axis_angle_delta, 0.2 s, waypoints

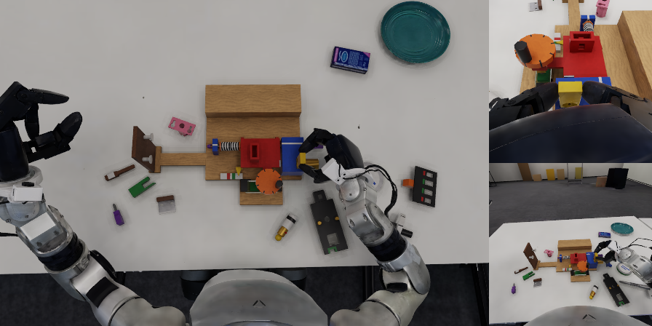R 325 -98 99, 2 80 -60, 100 -1 2, 23, tips -19 65 119, -20 103 119, -53 46 56. L 318 262 388, 59 -79 -15, 47 19 86, 22, tips 7 68 123, 12 106 121, 51 52 62. Camera 147 23 832, 22 1 -98, 3 -100 0

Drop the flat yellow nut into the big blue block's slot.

right position: 0.0 0.0 -0.7; rotation: -0.36 0.33 0.87 0.6; gripper: 0.6; thumb: 0.0 0.0 0.0; index: 0.0 0.0 0.0
left position: 0.0 0.0 0.0; rotation: 0.22 -0.82 0.53 0.5; gripper: 2.8; thumb: 0.0 0.1 0.0; index: 0.0 -0.2 0.0
